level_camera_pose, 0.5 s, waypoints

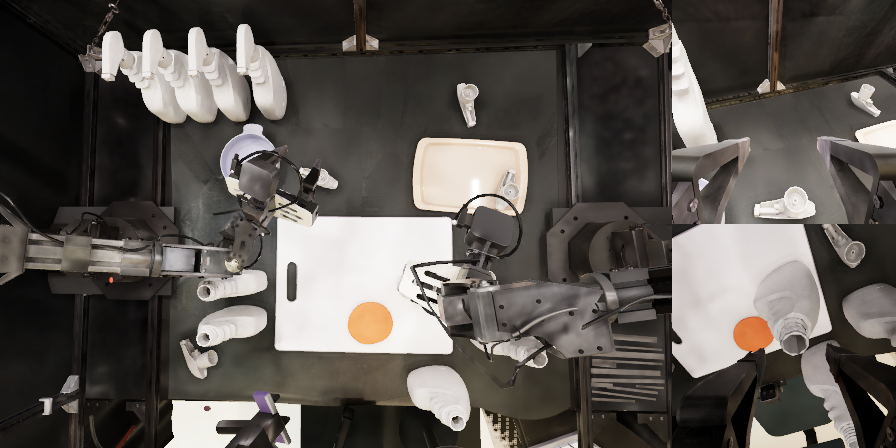R 117 615 -60, 1 100 0, 94 -1 -34, 47. L -108 683 158, 41 41 81, 91 -9 -41, 57. Camera 856, -7 100 7, 100 7 0
R529654235501600500594499466047 L473671289541541581591491459057

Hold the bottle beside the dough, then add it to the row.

R537662257538591518573482434048 L494665254582536544549495413058
